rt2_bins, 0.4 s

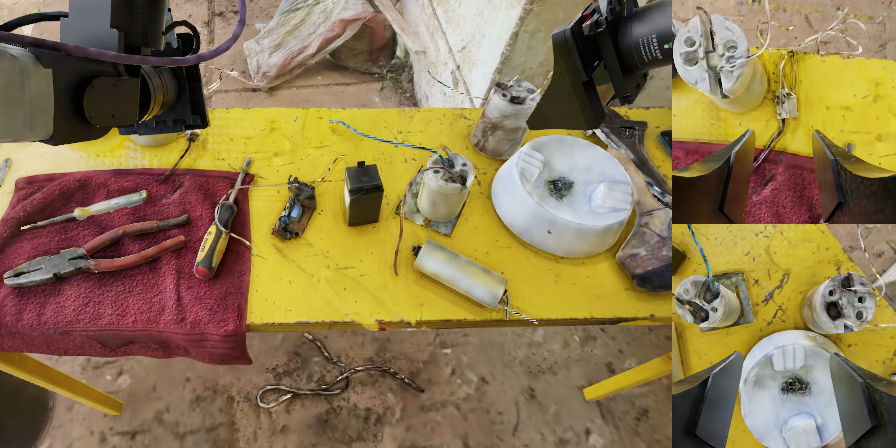R 408 -253 150, 47 53 -71, 75 -67 -1, 71. L 462 192 89, 80 7 -60, 10 -100 1, 47. Camera 37 17 479, 54 -5 -84, -5 -100 3

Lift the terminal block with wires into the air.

0 128 128 128 128 128 128 46 144 127 122 126 122 134 120
